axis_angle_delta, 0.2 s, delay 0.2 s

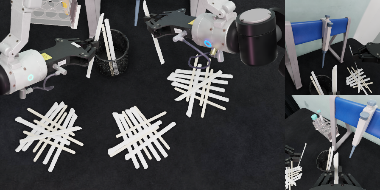R 596 -22 227, 52 64 -57, 68 -71 -18, 7. L 547 95 201, 61 -62 -50, -59 -77 23, 7. Camera 164 -1 855, 38 -1 -93, 2 -100 2

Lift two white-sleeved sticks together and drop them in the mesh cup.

right position: 1.1 3.5 1.0; rotation: 0.76 -0.62 0.20 12.7; gripper: 0.0
left position: 3.8 1.7 1.0; rotation: -0.61 -0.75 -0.24 12.6; gripper: 0.0
